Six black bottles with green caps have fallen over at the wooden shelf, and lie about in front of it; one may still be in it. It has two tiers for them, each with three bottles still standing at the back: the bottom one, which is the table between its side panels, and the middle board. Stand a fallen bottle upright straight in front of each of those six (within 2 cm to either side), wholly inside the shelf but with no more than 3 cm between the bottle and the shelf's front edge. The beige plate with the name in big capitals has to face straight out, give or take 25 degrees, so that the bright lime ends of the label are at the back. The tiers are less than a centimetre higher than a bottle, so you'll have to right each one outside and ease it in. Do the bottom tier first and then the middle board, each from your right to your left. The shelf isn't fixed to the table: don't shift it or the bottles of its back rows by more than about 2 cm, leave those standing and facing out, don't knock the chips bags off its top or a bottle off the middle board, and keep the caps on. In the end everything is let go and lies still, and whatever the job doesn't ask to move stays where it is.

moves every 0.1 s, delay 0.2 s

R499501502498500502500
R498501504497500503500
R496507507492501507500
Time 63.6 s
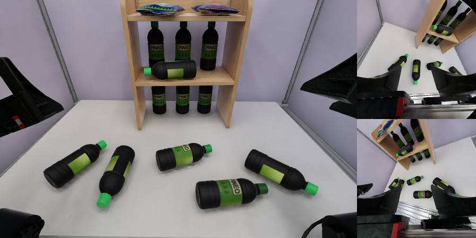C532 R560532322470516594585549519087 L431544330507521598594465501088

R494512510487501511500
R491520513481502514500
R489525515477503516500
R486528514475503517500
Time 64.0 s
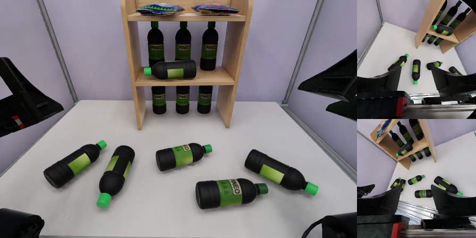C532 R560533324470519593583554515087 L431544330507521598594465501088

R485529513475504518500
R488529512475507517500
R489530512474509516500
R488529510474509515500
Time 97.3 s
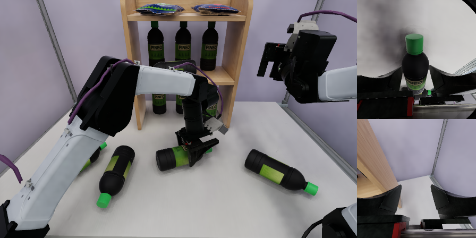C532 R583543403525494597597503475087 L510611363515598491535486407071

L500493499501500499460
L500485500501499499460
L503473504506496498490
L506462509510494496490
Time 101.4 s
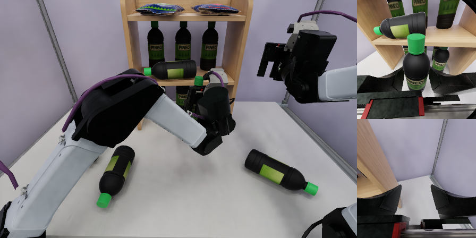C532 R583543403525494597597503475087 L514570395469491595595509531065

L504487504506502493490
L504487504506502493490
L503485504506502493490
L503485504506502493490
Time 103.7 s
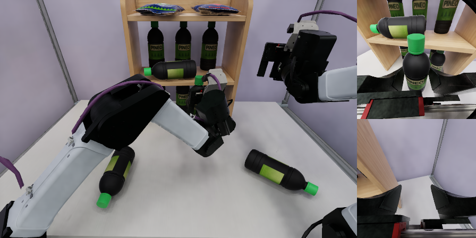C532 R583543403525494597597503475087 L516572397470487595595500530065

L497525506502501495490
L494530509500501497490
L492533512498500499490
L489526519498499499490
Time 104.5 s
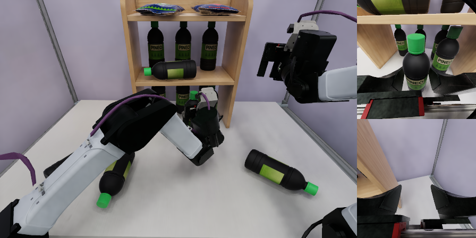C532 R583543403525494597597503475087 L513587406471488595596501529065

L487512531497499501490
L486512533497499500490
L485511534497498500490
L485510529498497499490
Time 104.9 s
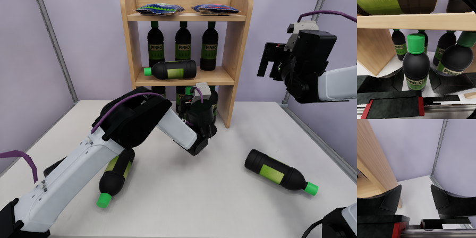C532 R583543403525494597597503475087 L509587417471488595596501529065

L485508524499496498490
L489508513499496498490
L492507506499496498490
L494512501497496499490
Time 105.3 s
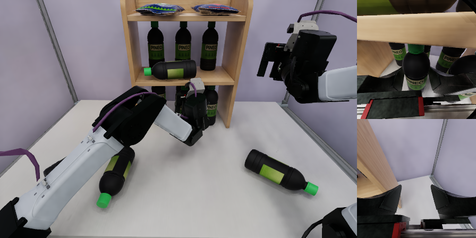C532 R583543403525494597597503475087 L505587427471487595596501529065

L494517498496496500490
L494521497495496501490
L493526496494496502490
L494530495493496503523
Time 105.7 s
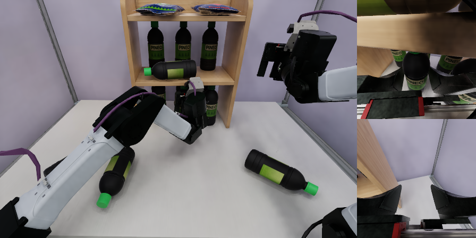C532 R583543403525494597597503475087 L505587428471488595596502530065

L495534494492496504523
L495534494492496504522
L493535493492495504500
L494534487492494503500
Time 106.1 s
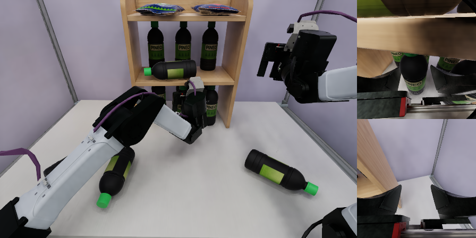C532 R583543403525494597597503475087 L505587429472487595596502529086

L495532481493494503500
L499528467494493502500
L500524455495492501500
L502520447495492500500
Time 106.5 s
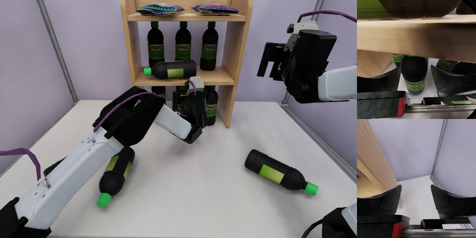C532 R583543403525494597597503475087 L505587428472487595596501528087

L501511455496492500500
L499501461497493499500
L495496468497492499500
L492499470496492500500
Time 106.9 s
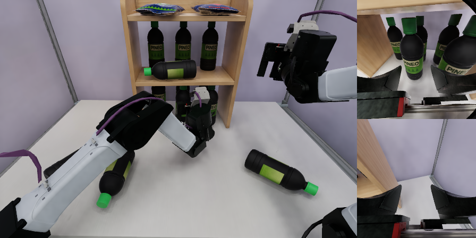C532 R583543403525494597597503475087 L510592417474487596596502527087

L493504471495493501500
L495509472494493502500
L496511473494494502500
L495511476494494502500
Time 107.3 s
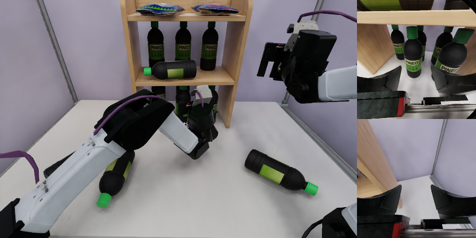C532 R583543403525494597597503475087 L511588413473486595596499527087

L492511477494494502500
L492510479494493503500
L493509478494493503500
L493509480494493503500
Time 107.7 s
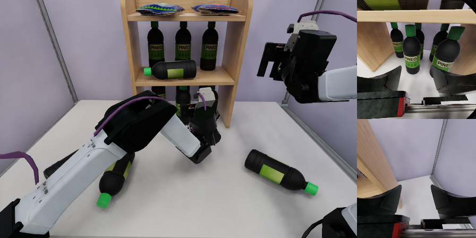C532 R583543403525494597597503475087 L513588409474486596597498526087

L492510482494494503500
L490511485494493503500
L488511487493493503500
L489511487493493503500
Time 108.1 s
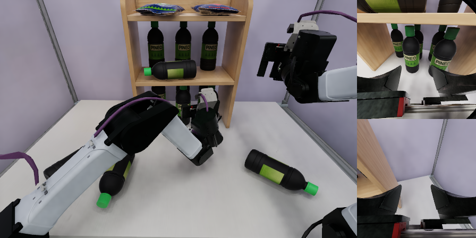C532 R583543403525494597597503475087 L514588407475485596597498525087

L489512487493493503500
L490511489494494502500
L493509492495495502500
L495508495496496501500
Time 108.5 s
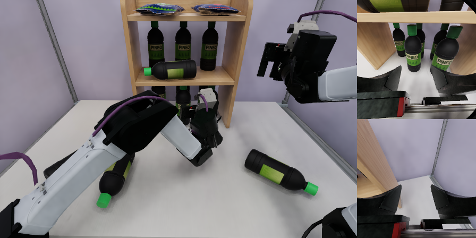C532 R583543403525494597597503475087 L513588406473487595596500527087

L496505498498497501500
L498503500
hold
hold
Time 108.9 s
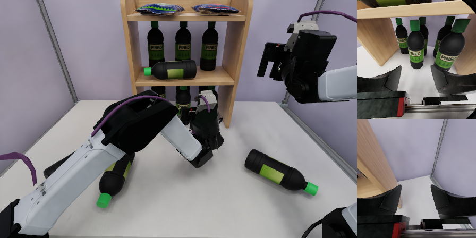C532 R583543403525494597597503475087 L512590404469490595595503531087

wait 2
L499501498498502500500
L497502494496504501500
L491505484490508502500
L488502476486511502500
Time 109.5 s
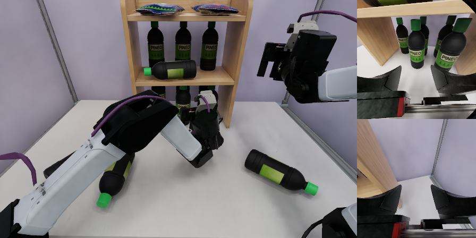C532 R583543403525494597597503475087 L511591404469491595595504532087

L484498470485512501500
L484496467486511499500
L481502465486510500500
L486511473488507501500
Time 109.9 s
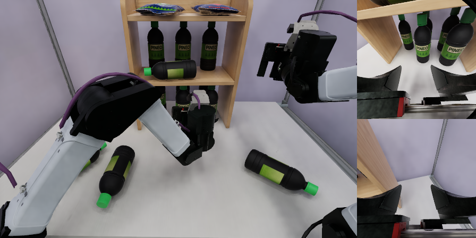C532 R583543403525494597597503475087 L504589396476501597596510524087

L483514472488506502500
L481514470488505502500
L474513463487505503500
L480507471490504501500
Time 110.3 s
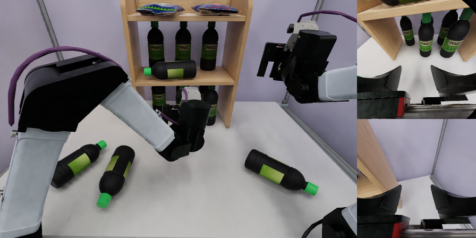C532 R583543403525494597597503475087 L499588387483511598598512516087

L480505471490503500500
L478510470489503501500
L472515463487504503500
L477513469489503503500
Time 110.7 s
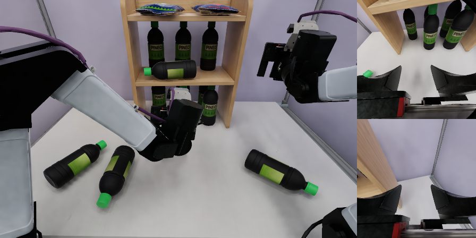C532 R583543403525494597597503475087 L492586378487520597599513511087

L477512469489502502500
L476514468489502502500
L470518462487502503500
L475515469489502502500
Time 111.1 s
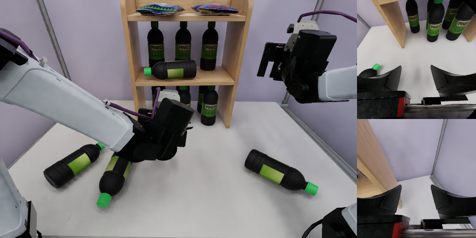C532 R583543403525494597597503475087 L485586369490528596599514506087

L475515469489501501500
L473517467488501502500
L468521461486501503500
L473517469489501503500
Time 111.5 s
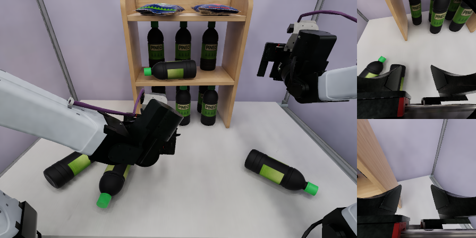C532 R583543403525494597597503475087 L478587360493536593599513502087

L472518469488500502500
L471521467488500503500
L467523461486501503500
L472520468489500503500
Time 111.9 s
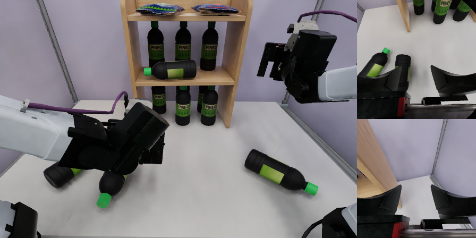C532 R583543403525494597597503475087 L471588351496544590599511499087

L472520468488500502500
L472521469488500503500
L472522467488500503500
L473520470489500503500
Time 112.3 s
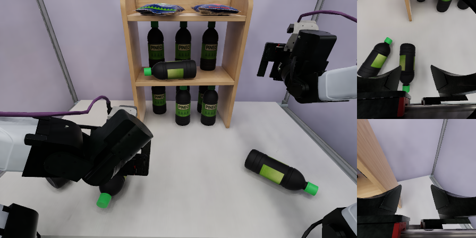C532 R583543403525494597597503475087 L464590342499552586600508496087

L479518478491499504500
L481517482492499504500
L483515484492499503500
L485513485493500502500
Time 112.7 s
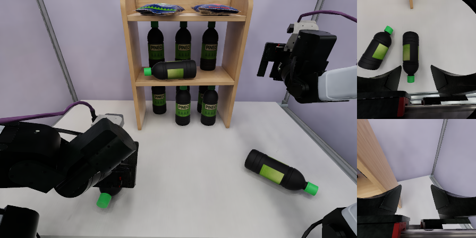C532 R583543403525494597597503475087 L459592334502558582600505494087

L486512486494500502500
L487512487494500502500
L488513488494500503500
L489512490495500503500
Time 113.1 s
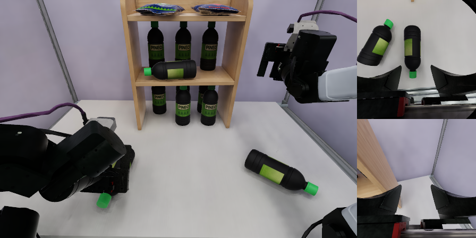C532 R583543403525494597597503475087 L456593331505561579600501493087

L489511492495500503500
L489511492495500503500
L491510494495499503500
L492510495496499504500
